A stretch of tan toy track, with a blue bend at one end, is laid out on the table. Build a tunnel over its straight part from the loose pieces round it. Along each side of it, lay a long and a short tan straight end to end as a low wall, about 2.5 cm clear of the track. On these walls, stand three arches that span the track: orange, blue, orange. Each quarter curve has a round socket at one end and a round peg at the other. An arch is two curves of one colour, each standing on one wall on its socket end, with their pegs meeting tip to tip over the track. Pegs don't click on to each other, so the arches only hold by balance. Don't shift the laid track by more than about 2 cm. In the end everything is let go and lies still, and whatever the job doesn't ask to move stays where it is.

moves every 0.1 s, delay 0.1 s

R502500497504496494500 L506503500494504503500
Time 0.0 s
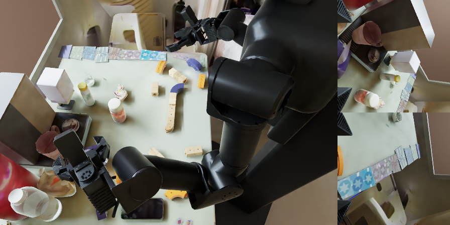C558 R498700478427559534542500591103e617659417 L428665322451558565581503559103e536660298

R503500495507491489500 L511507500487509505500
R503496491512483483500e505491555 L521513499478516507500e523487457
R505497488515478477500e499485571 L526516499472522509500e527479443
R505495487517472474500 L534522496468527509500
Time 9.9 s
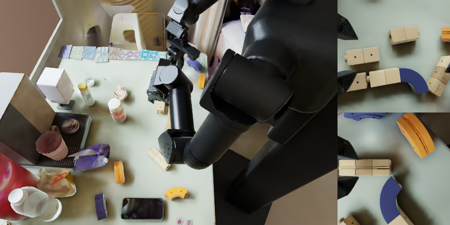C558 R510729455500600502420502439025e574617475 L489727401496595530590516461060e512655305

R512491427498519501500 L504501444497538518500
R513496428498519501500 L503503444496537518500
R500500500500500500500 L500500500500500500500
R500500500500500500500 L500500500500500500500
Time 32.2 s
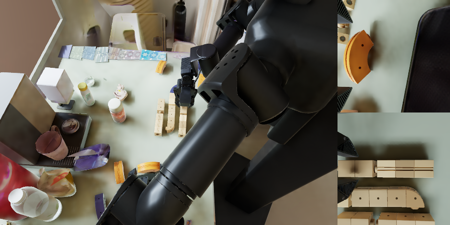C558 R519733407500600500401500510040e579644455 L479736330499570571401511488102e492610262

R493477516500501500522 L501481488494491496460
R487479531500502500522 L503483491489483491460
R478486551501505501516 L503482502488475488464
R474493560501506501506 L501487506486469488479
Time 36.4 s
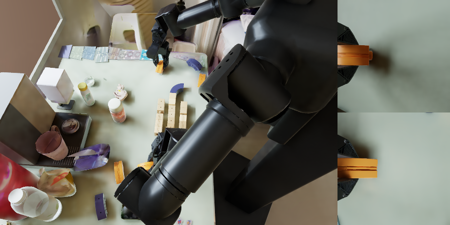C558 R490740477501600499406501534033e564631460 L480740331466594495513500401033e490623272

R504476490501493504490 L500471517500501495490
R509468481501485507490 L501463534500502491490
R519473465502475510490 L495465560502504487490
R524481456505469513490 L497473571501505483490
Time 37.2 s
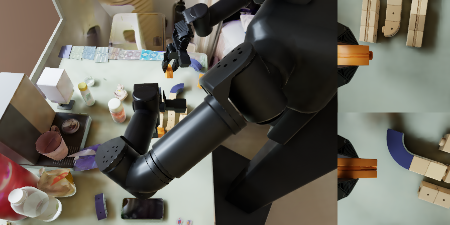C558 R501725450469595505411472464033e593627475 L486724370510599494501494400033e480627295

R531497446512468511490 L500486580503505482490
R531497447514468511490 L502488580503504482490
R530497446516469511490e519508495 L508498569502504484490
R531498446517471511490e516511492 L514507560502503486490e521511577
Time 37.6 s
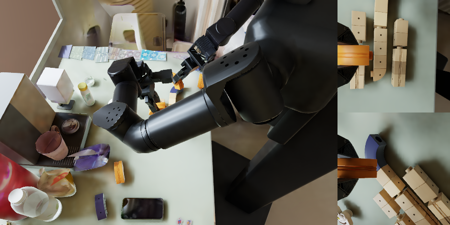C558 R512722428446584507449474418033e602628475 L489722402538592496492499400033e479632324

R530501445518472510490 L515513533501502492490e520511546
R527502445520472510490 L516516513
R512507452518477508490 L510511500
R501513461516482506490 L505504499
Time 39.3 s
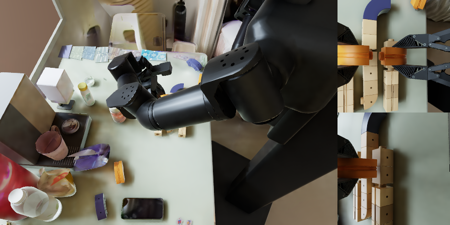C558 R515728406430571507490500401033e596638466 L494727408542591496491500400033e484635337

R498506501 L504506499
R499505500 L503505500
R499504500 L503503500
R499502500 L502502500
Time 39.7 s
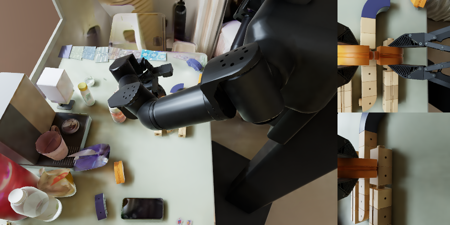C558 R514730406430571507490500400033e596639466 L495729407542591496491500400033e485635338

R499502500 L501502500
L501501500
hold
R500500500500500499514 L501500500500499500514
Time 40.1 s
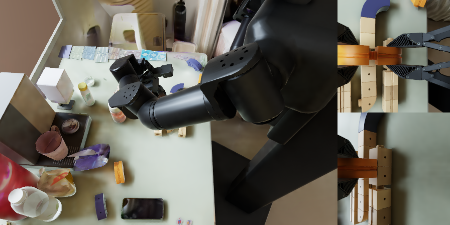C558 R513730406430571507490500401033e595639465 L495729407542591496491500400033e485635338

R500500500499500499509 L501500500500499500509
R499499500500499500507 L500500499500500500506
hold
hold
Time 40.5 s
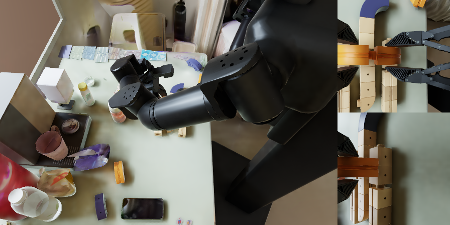C558 R513730406430571507490500400041e595639466 L496730407542590496491500400041e485635337

R502501500
hold
R504496500 L498494500
R507491500 L496489501
R510483499 L493480501
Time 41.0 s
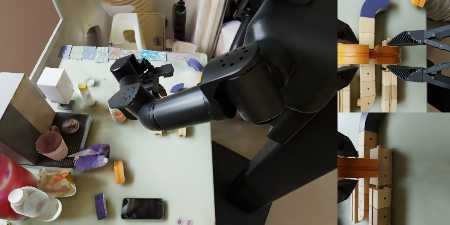C558 R515727406431572507490500400041e597637467 L495727407543590496491499400041e484635336

R513478498 L491474502
R514477498 L489473502
R514478498 L490474502
R513483507491509499520 L483476489497494502520
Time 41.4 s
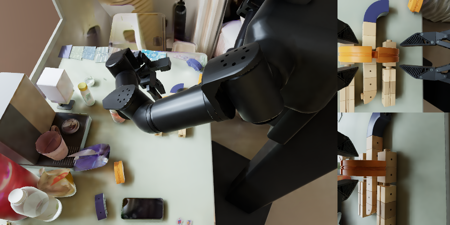C558 R520719406431572507490500400041e601634470 L492718407543590496492499400041e481632331

R513488515483519499520 L477478477494489504520
R512495525478528498515 L471491458490482506515
R512500527474532497506 L470502446487477506506
R510501530474534498500 L472508437486476506500
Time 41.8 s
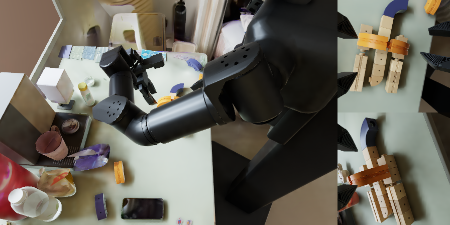C558 R525717414436576508455471415060e611631471 L481713393537593493518486403060e477629318

R510503530475534498500 L472507438487476507500
R509504530476535499500 L473506439487475507500
R508504530477536499500 L472507440487475507500
R508504529477536499500 L473507440488475508500
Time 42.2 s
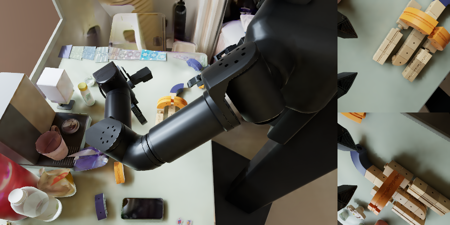C558 R529719427443582511421450464061e620629471 L468716369530595488553473420061e477627300

R506503529478537500500e517501493 L473506440488475509500
R505502530480537500500e516503491 L473506440489475509500
R506503530480538500500 L472507441490475509500
R505502531481539501500 L472507440490475509500
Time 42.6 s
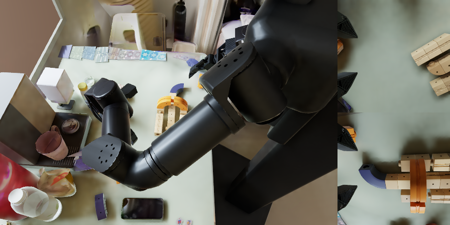C558 R532721438452587513418450528061e626630467 L456718345522596483582472451061e479624289

R504501532482539501500 L473507441490474509500
R503502531483539502500 L473507441491474510500e511502483
R503502534485540502500 L472508440491474510500e511504485
R507505534485542502500 L475512439492474510500
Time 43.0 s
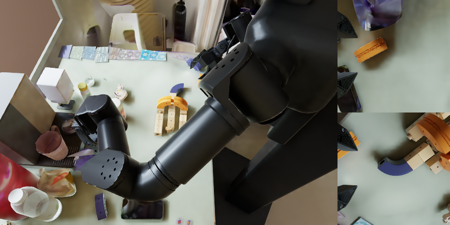C558 R534723450459590515449464578061e631635458 L443720321515596478598482488061e482623282

R508505534485542502500 L475513440492474511500
R510507533485543502500 L478515447493477510500
R509506535487543502500 L481517455495480508500
R508507532487543502500 L490518473497487504500
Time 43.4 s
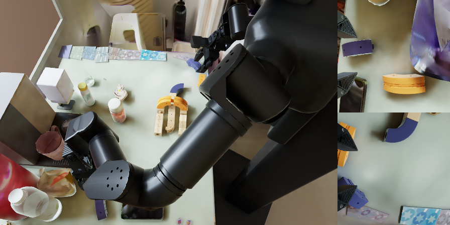C558 R538725463467593519505482598061e630648438 L432726299508596472597498522061e485625280

R507507532488544503500 L496517485499492502500
R505507528490540504500 L501511497500497501500
R504508525491535504500 L503505499
R504509517493525502500 L502502502
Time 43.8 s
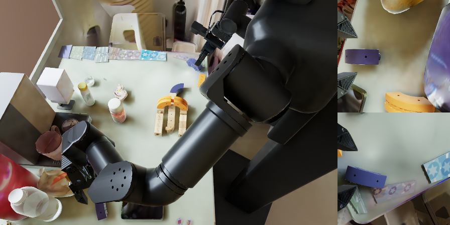C558 R540728474473594522557497582061e618659420 L431730295508595471596501529061e486628282

R504508512496516500500e488502503 L501501502
R505504509498508499500e495501504 L501501502
R502502504 L501501502
hold
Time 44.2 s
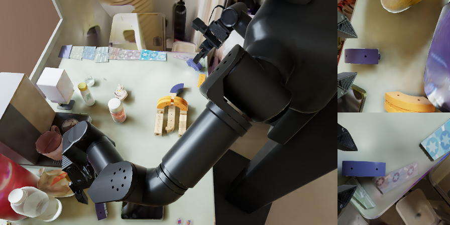C558 R541730478476595522568500573061e613660419 L431730295508596472596501529061e486628282

hold
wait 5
R499506502 L501506498
R497513504 L502513496500501499500
R495521505 L504522493
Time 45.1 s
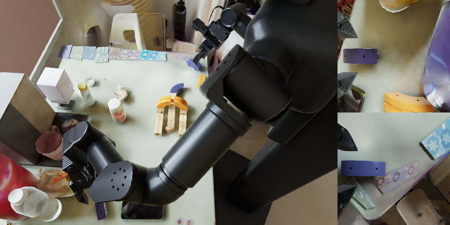C558 R540733478476595521569501573061e613660420 L431732295508596472596500528061e486629283

R494526506 L504528491
R495522504e508496516 L505523493
R497515503e509496517 L505516495
R502508505502500499488 L502509498
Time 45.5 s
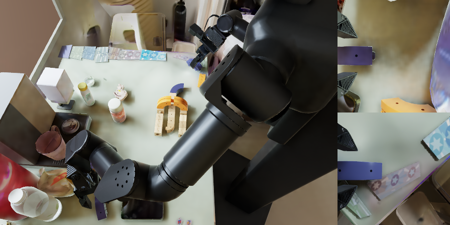C558 R538741480476595521569501573061e614659424 L432741292508595471596500528061e487632285

R500504501501500500488 L502505498
R500502499500500500465e505498506 L500502500501500500462
R500501499500499500471e504498506 L500501499501500500462
R502501501501499499480 L500501498500500500470
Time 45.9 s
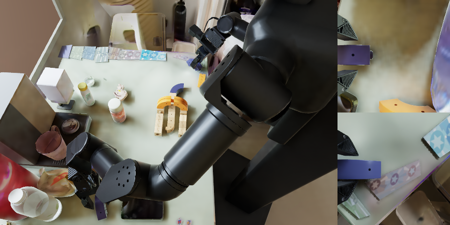C558 R538742481476595522569501573033e615658426 L432742293509596472596499528035e488633286

R500501499500500500491 L500500497499500500488
R500501498500500500491 L500500498499500500490
R501501499500500500491 L500500500500500500490
L500500500500500500490
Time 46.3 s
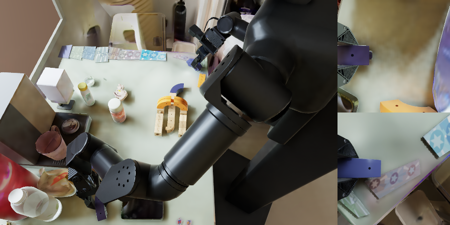C558 R538742480476594522569500573033e615658426 L432742292509596472596500528033e488633285

R501493500 L500493500
R501485500 L500486500
R497466496502494499490e507496511 L503470505501503499490
R495453492503488499490e509494517 L507459510502506497490
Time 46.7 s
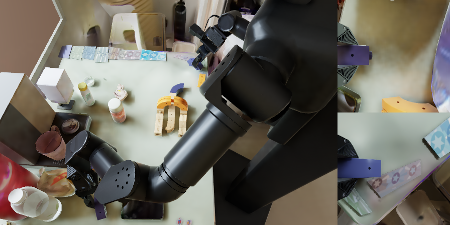C558 R538736477477595521566500575033e617657429 L434736294510596472596498527033e487630282

R495453484507474497490 L514461526504516493490
R493457473509465495490 L520467540505524490490
R493469463510459494490 L525478550508529488490
R495480465511457494490 L525486552509529488490
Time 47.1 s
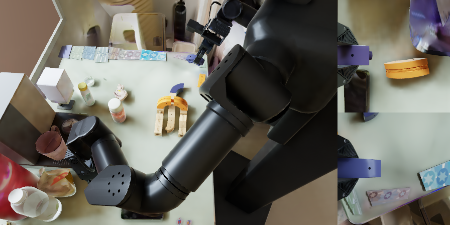C558 R536719467474595519526488596033e622649444 L443723309516596477598483496033e485623277

R494488460511456494490e498456565 L527491552509529488490e499504505
R493491461512456495490e483456561 L528494554510529488490e499509510
R494494461512456495490 L532498555512528487490
R492494459512455495490 L531498555512529488490
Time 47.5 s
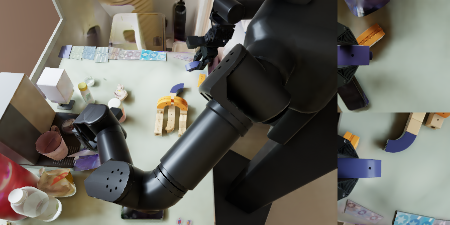C558 R534717451471594517465473590033e617635465 L455721330525595482583469453033e484624280

R491495458512455496490 L528496555513528489490
R492495459513455496490 L528497556513528489490
R492496458514454496490e430471520 L527497555514528490490
R491496456514452497490e417469511 L528496557515528491490
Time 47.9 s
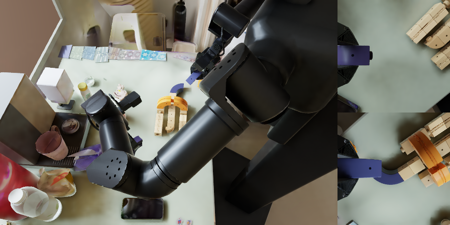C558 R532716434468594513420465549033e596625474 L468720352535593488549471418033e482628289

R491496459515451497490e408466499 L528496556515527491490
R493497461516452497490e403465484 L529496557516527491490
R492497462516455498490 L529496557516526492490
R491497462516456499490 L529497557517525492490
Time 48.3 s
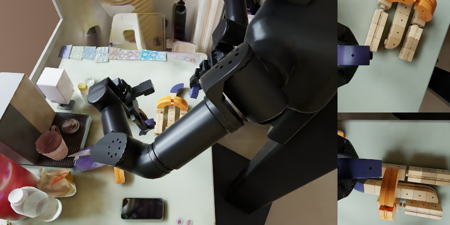C558 R530716416464593510408466482033e562613468 L480719374543590493510488401033e481633304

R492497462516457500490 L529508548512518495490
R492497462516457499490 L527518538506510498490
R493497460516457499490 L522518524503504498490
R495498464517457500490 L514513515
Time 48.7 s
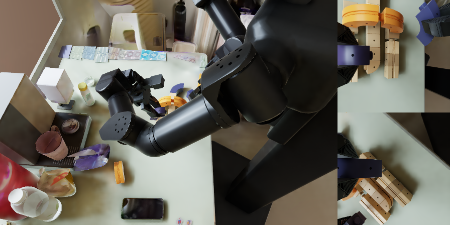C558 R526715399460591506433475430033e537605450 L491724390547588496492500400033e483637318

R495502463521451499490e507515505 L505508505
R491503457526441501490e505513502 L504503501
R474516480526449504490e505512502
R456529503522463507490e504512500
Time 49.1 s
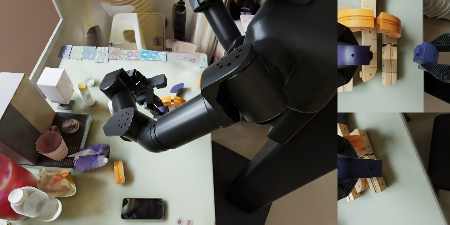C558 R525718385461592500476490403033e537607448 L492726391547588496492500400033e484638321

R459528514512483505490
R476517511503497502490
R493507502e508509507
R498502500e507507507
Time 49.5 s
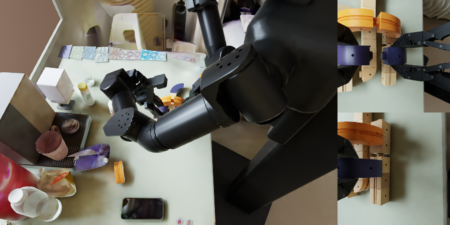C558 R513726390456590504492501400033e538610449 L492726391547588496492500400033e484638321

R501500499
R500498498
R500499499
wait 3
R499501501500500499490 L502502502
R497503503 L503504504499501501490
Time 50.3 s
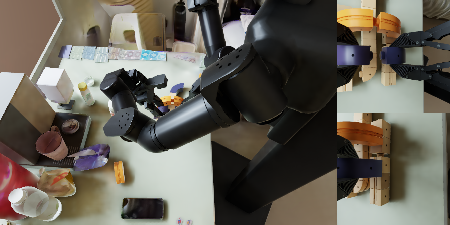C558 R513726389457590504491500400033e540612451 L492726391547588496492500400033e484638321

R495504504e511509510 L505506504
R496505504500501499490e515513513 L504505504
R498505503 L502503502
R497503500 L503502501
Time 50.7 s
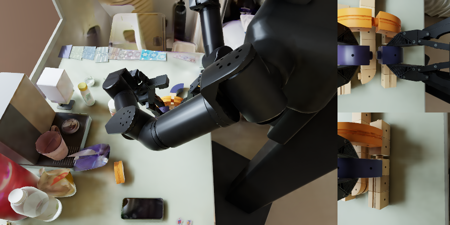C558 R512728391458591504491500400033e544614454 L493728392546589495491499400033e485639323

R498502500e511511507 L503502501
R499502500e515514509 L503502501
R500502501 L502501502
R499501500 L501501501
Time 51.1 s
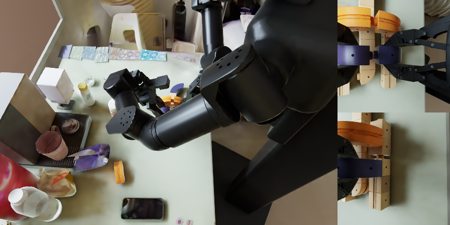C558 R511729391458591504491500400033e547617456 L494729392546589495491499400033e485639323

R499501500500500500514 L501500501500500500514
R499501500500500500509e506506503 L501500501500500500509
R500501500500500500507e506506503 L501500501500500500506
hold
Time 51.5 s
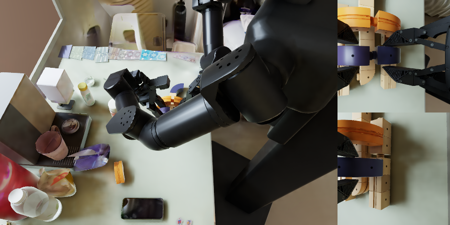C558 R511729391458591504490500400041e548618456 L494729392546589495491499400041e485639323

hold
hold
hold
R502494500 L498494500
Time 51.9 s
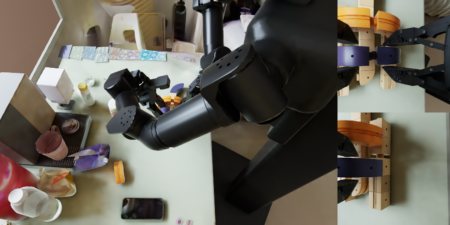C558 R511729391458591504491500400041e548618457 L494729392546589495491499400041e485639323

R503489500 L496489500
R505480498 L492481501
R507474499e511497514 L488475501
R506473498e513498515 L486472502
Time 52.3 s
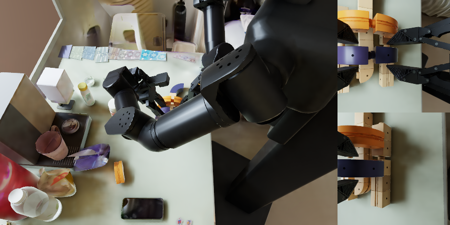C558 R513722391458591505491501400041e549616459 L493723392547588495491499400041e483638321

R508475498 L486474502
R513481509505492496520 L480479490495491504520
R517487523512483493520 L473484477490482507520
R517496539517475489515 L469495461486474509516
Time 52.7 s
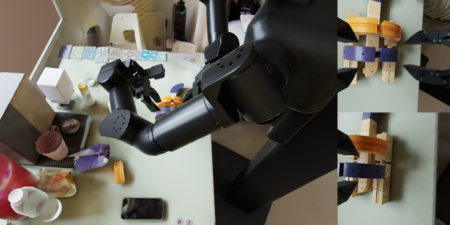C558 R521715397465593508508511401057e549608463 L484714387542591494510489401058e481635312

R520504546519470486506e486465499 L468503453483468511506
R516508551519469485500e487473495 L470508449482466511500e499490462
R518511548517470483500 L472509451483467512500e500491470
R517512548516469482500 L470510451484467513500
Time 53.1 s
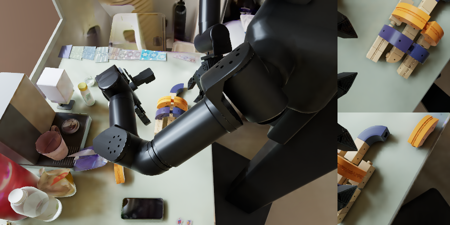C558 R531719416483596520555526421061e543598459 L470717367530595488560472425061e481632299

R518513550515468481500 L473510452486466513500
R518513550513468480500e491505487 L473512451488465514500
R519514550512469479500e497516492 L473512453489465514500
R520516538508475480500 L473512452489465514500
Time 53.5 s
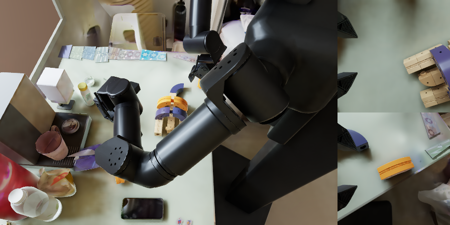C558 R537724434497595532588517455061e538596453 L460721350518597484591477464061e483632293

R519516533506477481500 L472512453490465515500
R514513525504484487500e501515497 L475513458493468513500
R509511516503491493500e507518504 L479514464495471512500
R507508504501498496500 L487514475496480508500
